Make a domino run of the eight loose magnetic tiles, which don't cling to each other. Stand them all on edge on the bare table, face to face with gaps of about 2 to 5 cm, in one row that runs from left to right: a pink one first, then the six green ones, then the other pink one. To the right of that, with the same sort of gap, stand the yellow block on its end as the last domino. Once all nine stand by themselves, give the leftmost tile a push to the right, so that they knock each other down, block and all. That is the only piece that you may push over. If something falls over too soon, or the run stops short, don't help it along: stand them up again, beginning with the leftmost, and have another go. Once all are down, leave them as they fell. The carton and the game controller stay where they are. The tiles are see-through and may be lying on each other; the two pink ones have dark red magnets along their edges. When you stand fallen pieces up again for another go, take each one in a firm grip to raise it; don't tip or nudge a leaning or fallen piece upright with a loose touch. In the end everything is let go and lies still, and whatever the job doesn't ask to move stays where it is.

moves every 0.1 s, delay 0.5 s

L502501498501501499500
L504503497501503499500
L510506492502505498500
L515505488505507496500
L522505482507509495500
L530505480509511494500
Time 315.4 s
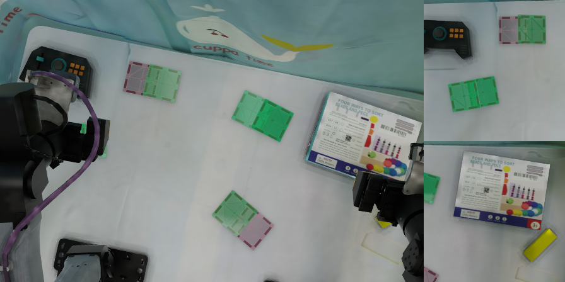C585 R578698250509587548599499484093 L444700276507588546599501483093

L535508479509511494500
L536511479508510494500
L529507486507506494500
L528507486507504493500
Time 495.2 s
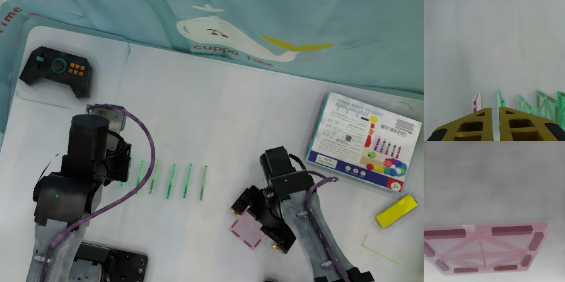C585 R528768225475590465577496436093 L457735268510591540598497483000

R498499503503500501500 L499489512508501502500
R496498506506500501500 L499489512508501502500
R496498506506500501500 L499489512508501502500
R495498508506500501500 L499489511508501502500
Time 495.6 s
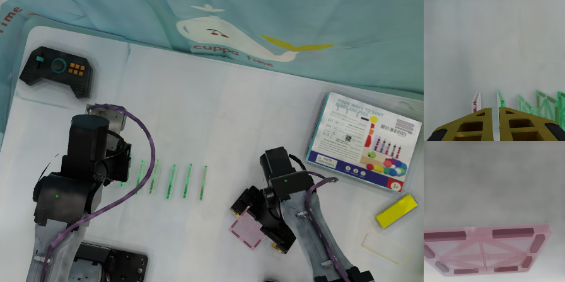C585 R527769225475590465577496436093 L457735268510591540598497483000

R495499512506500502500 L499491509506501501500
R495500512506500502500 L500493506504501501500
R496501513506500502500 L500495504503500500500
R496503513506500502500 L500495503
R496505513506500502500 L500495503
R496507512506500502500 L500495503
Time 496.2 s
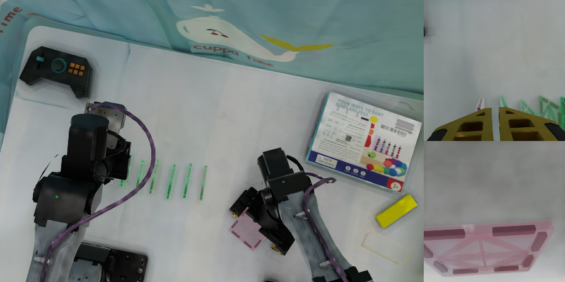C585 R527769224476590464577495436093 L456733270509589544598499482000

R496509512506500502500 L500496503
R496510510505500502500 L500496503
R497510509505500501500 L500496503
R500500500500500500500 L500496503
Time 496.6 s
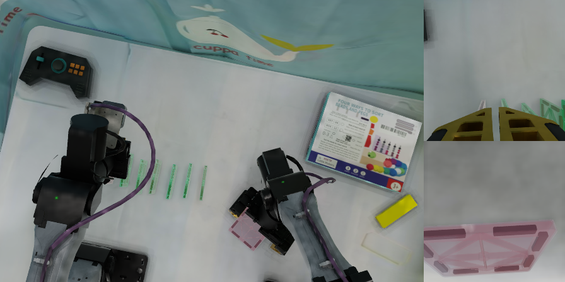C585 R527769224475590465577496436093 L456733270509589545598499482000

L500496503
L500496502
L500496502
L500497501
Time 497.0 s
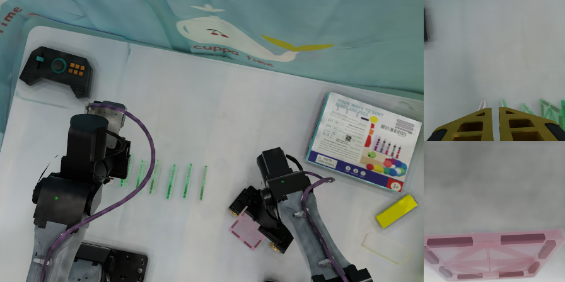C585 R526770225475590466577497436093 L456733270509589545598499482000

L500497501
R500500500500500500469 L500497501
R500500500500500500469 L500497501
R500500500500500500483 L500497501
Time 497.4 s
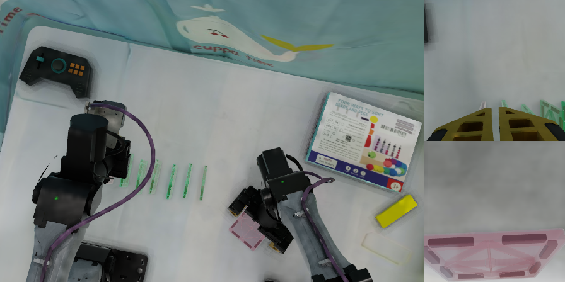C585 R526770225474590466577497436093 L456733271509589546598500482000

R500500500500500500490 L500498501
R500500500500500500490 L500498501
R500500500500500500490 L500498501
R500493501 L500498501
R500486501 L500498501
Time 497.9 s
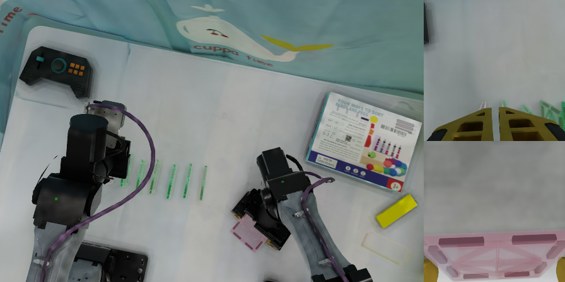C585 R526770225474590466577497436074 L456733271509588546598500482000

R499481502 L500498501
R498476506 L500498501
R496474509507497502490
R496473510511494503490
R496474510516489504490
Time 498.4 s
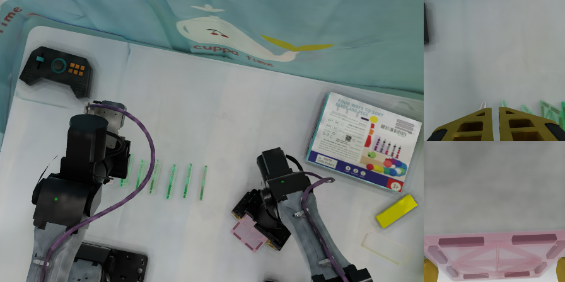C585 R526769224475590464577496436074 L456732271509588546598500482000

R497475511519485505490
R497477513522482505490
R498479515524481505490
R498481516525480505490
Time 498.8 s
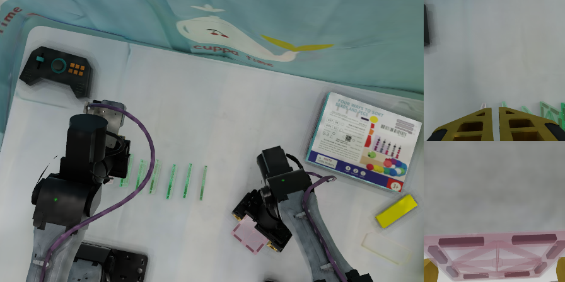C585 R526765224475590464577496437074 L456732271509588547598500482000

R498483518526480505490
R497485519527480505490
R496487521527480505490
R495488523528479505490
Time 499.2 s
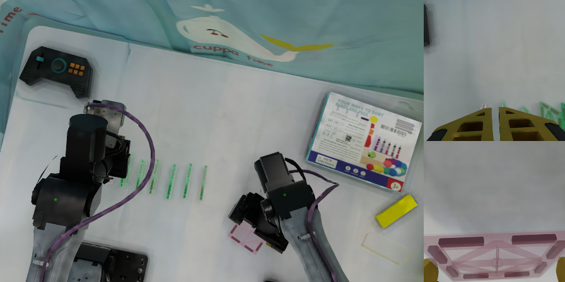C585 R524758225473593475585510448074 L456732271509588547598500482000

R493488526530479506490
R493487527531479506490
R492486528532479506490
R491485530532480507490
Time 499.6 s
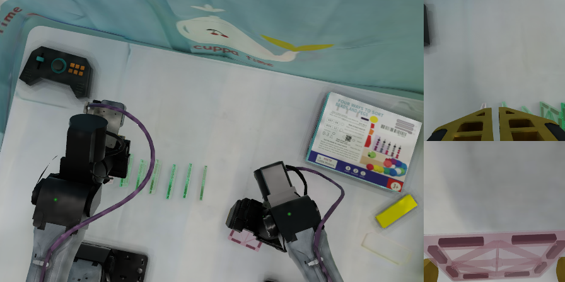C585 R523753226471595487591523466074 L456732271509588547598500482000

R490485531532480507490
R489484532533480507490
R488483533533479507490
R487481533534479508490
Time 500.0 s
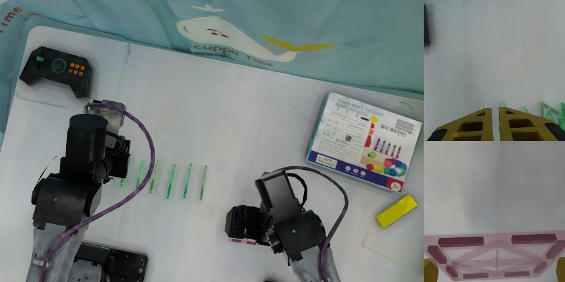C585 R522751227467594498594532488074 L456732271509588547598500482000

R486480533534479509490
R485479532534479510490
R484478533534479511490
R485477534534479512490
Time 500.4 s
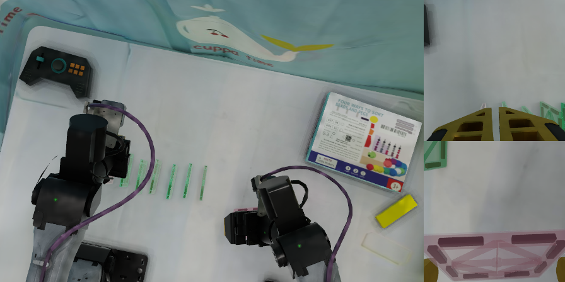C585 R521749229462592510592537511074 L456732271509588547598500482000

R485476534535479512490
R484475533536479513490
R484474532536479513490
R484474531537479513490
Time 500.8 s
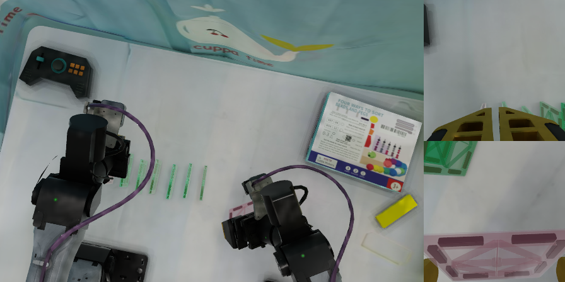C585 R519749231455587519586537535074 L456732271509588547598500482000

R484473531538478512490
R484473530538478512490
R485473530539478512490
R486475528538478512490
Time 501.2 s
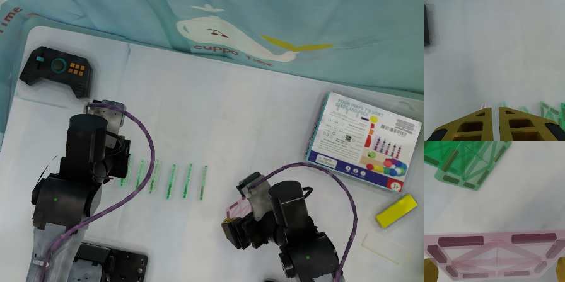C585 R518749234445580524575535556074 L456732271509588547598500482000

R486479526538478512490
R487481525537478512490
R487482524538478512490
R488482523539478512490
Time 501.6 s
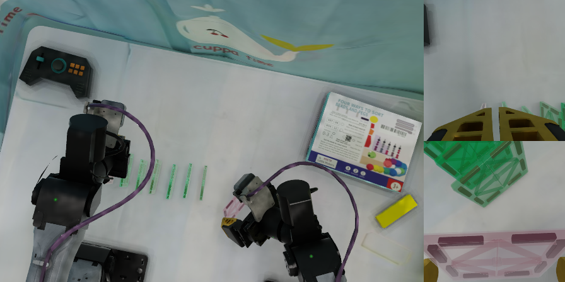C585 R515749237434569528561528574074 L456732271509588547598500482000

R489483521540478512490
R490486519538480511490
R491487518535483510490
R493484516530488508490
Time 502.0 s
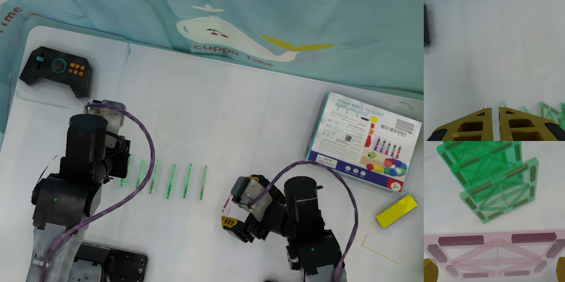C585 R514751238425560528547519586074 L456732271509588547598500482000

R495483516523492506490
R496484516518495505490
R496488515513496505490
R497489515512497504490
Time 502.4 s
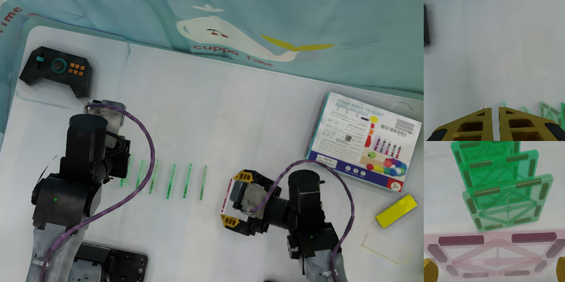C585 R512755240416549524530506595074 L456732271509588547598500482000

R497488515512497504490
R496487516512498504490
R496487516512498504490
R496485516513498504490
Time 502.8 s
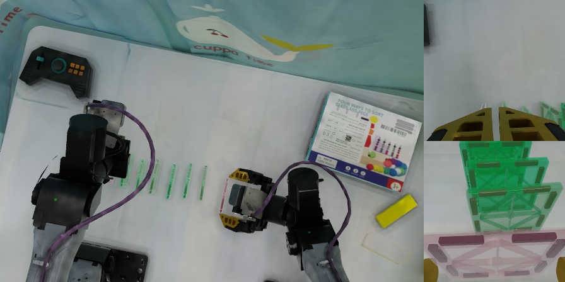C585 R511758240413545521524499597074 L456732271509588547598500482000

R497483516513498505490
R497482516513498505490
R497482516513498504490
R496481516514498504490
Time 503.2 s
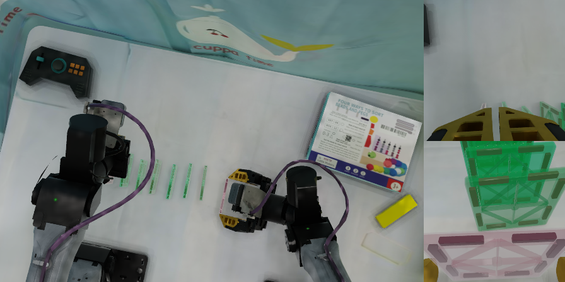C585 R511760240413546520523502597074 L456732271509588547598500482000

R496481516514498504490
R497481516514498505490
R497481516514498505490
R497481516513498504490
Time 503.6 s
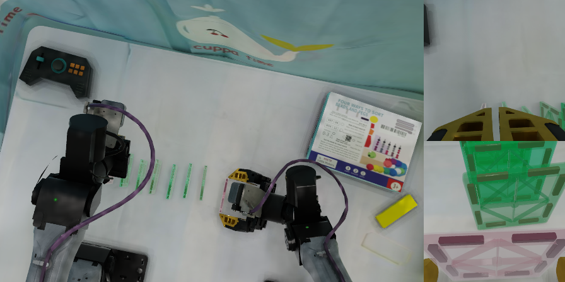C585 R511761240413546520523503597074 L456732271509588547598500482000

R496481515513498504490
R496481515513498504490
R497481515513498504490
R497481516513498504490
R497481515513498504490
R497481515513498504490
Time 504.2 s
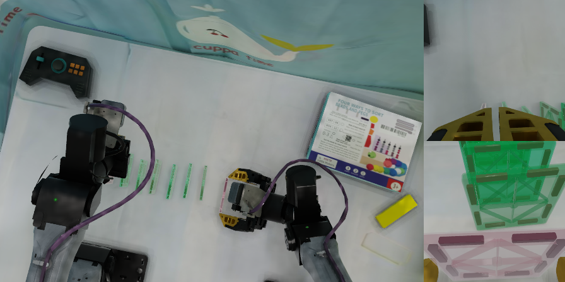C585 R511760240413546520523502597074 L456732271509588547598500482000

R497481515513498504490
R497481515513498504490
R497481515513498504490
R497481515513498504490
R496482515513498504490
R497483514512498504490
R498487511509499503490
R499490509507499502490
R500492508506500501490
R500492508506500501490
R500493507506500501490
R500493507506500501490
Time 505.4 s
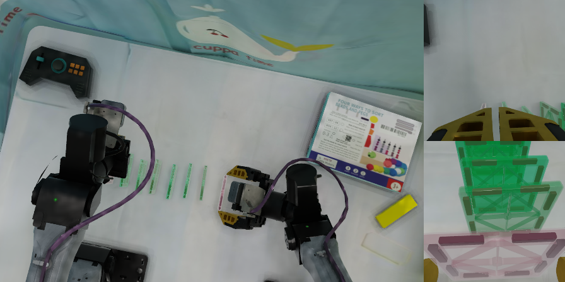C585 R510758242412542521522498598074 L456732271509588547598500482000

R499495509506500501490
R498497510507500501490
R498500509505500501490
R499503508503500500490
R499502506
R499503506502500500490
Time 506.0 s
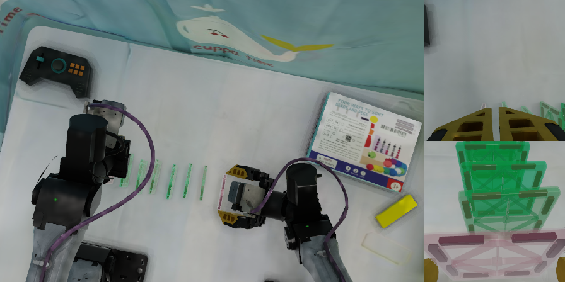C585 R510758242411542521521497598074 L456732271509588547598500482000

R499504507501501500490
R499503507
R499501507
R500501508502501500490
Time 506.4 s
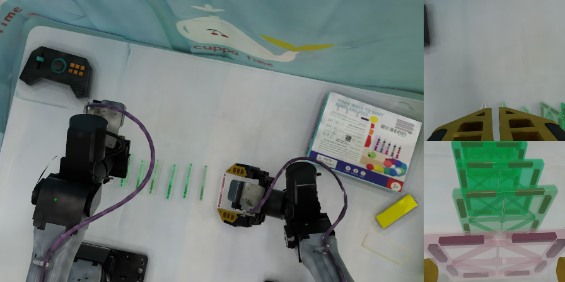C585 R510759243411542521521496598074 L456732271509588547598500482000

R500502507
R500504507500501500490
R500500500500500500490
hold
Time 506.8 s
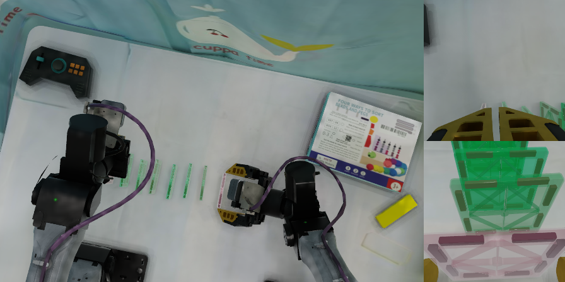C585 R510761243412542520521498598074 L456732271509588547598500482000

hold
hold
R500500499500500500521
R500500499500500500521
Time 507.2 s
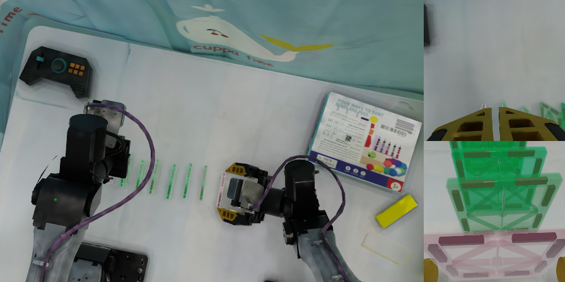C585 R510761244411542520521499598074 L456732271509588547598500482000

R500500499500500500515
hold
hold
hold
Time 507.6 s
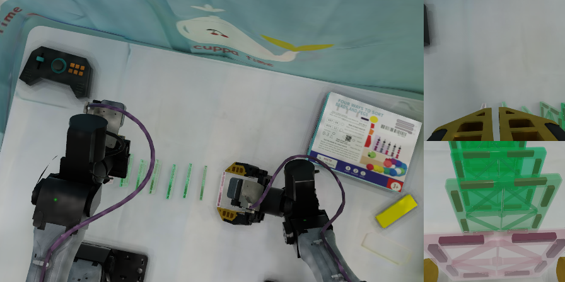C585 R510761244411542520521499598079 L456732271509588547598500482000

R507497498
R514494497
R520488496
R521483496
R519479495500503500500
R517478494498507500500
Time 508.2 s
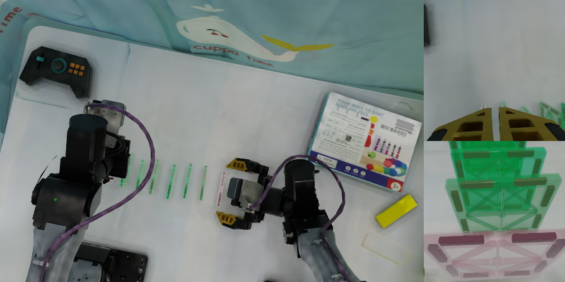C585 R510761243411542519521499598093 L456732271509588547598500482000

R517480492495514500500
R519485492492520500500
R524493491488525500500
R528499493485529499500
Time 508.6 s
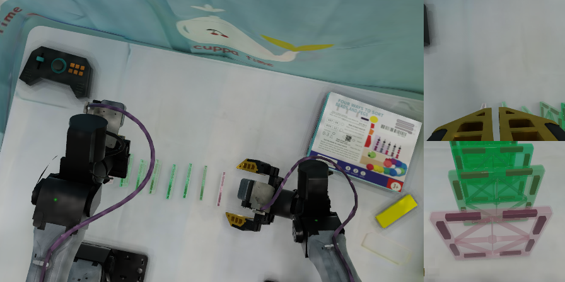C585 R516757243412542522524498597093 L456732271509588547598500482000

R533501495485531499500
R535503495485532499500
R538506494484532499500
R539508492484532499500
